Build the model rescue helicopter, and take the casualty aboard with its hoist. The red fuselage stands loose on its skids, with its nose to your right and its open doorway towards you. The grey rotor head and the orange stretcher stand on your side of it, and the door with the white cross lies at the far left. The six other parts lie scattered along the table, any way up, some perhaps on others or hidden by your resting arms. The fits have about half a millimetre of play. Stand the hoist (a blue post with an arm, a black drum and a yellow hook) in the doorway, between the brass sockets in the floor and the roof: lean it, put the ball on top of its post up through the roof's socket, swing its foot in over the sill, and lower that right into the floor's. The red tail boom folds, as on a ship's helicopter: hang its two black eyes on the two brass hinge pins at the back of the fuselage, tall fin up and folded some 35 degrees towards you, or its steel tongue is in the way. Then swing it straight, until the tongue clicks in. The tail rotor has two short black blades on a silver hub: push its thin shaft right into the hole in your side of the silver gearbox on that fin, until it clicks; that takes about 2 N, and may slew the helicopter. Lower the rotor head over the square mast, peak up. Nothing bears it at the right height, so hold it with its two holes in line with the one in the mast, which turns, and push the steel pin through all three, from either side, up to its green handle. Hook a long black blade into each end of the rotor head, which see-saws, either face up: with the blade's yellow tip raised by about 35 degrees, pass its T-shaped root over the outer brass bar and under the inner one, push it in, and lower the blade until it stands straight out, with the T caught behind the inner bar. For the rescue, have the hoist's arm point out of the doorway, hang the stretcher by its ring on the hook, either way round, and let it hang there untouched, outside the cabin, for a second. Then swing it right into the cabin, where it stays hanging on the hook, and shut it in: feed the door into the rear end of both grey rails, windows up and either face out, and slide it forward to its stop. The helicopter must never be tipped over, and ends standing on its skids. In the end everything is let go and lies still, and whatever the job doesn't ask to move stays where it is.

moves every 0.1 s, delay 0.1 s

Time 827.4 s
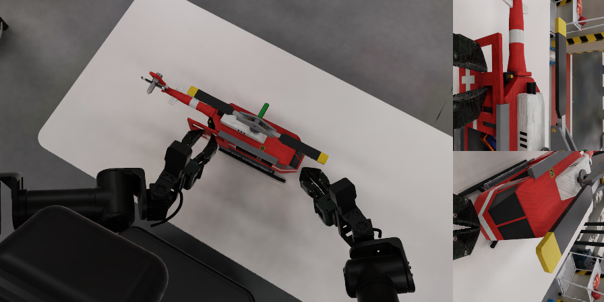C575 R550781313463557574589499545000e557685206 L488773335540550577589502454023e384707274

L510500495
L515500492
L522500487
L520501488
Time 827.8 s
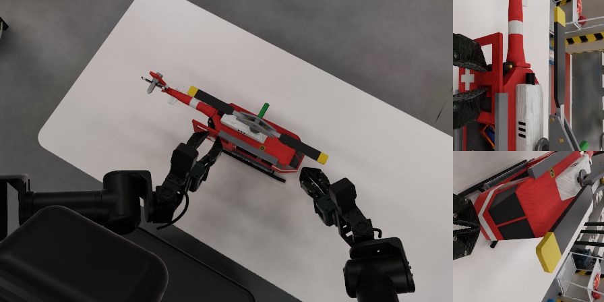C575 R550781313463557574589499545000e557685206 L493773333540549577588501453023e388708273

L522501488500501500500
L523501488
L523501488500502500500
L523501487
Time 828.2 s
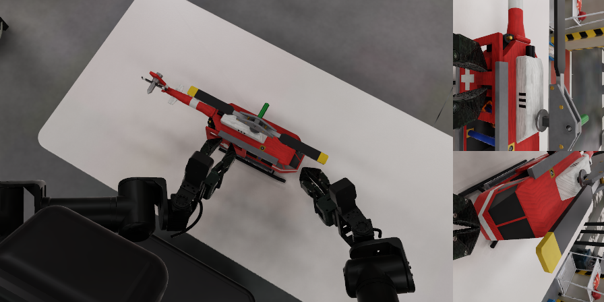C575 R550781313463557574589499545000e557685206 L502773328541549577588501452023e395710271

L522500488500502500500
L522500488500503500500
L519501490500506500500
L518501491500508500500
